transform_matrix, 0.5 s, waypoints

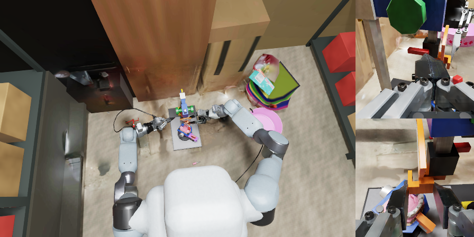R 493 -58 187, 0 85 -52, 100 2 3, 28. L 505 33 235, 32 -94 -15, -95 -32 -1, 0. Camera 51 38 1493, 34 -2 -94, -11 -99 -1
right matrix: -0.032 0.999 -0.003 0.493 0.521 0.019 0.853 -0.058 0.853 0.026 -0.522 0.187; gripper: 0.028
left matrix: 0.036 -0.946 0.321 0.505 -0.146 -0.323 -0.935 0.033 0.989 -0.014 -0.150 0.235; gripper: 0.000

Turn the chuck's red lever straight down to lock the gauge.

right matrix: -0.033 0.999 -0.003 0.493 0.520 0.020 0.854 -0.058 0.853 0.026 -0.521 0.187; gripper: 0.014
left matrix: 0.038 -0.956 0.290 0.523 -0.146 -0.293 -0.945 0.012 0.989 -0.006 -0.151 0.231
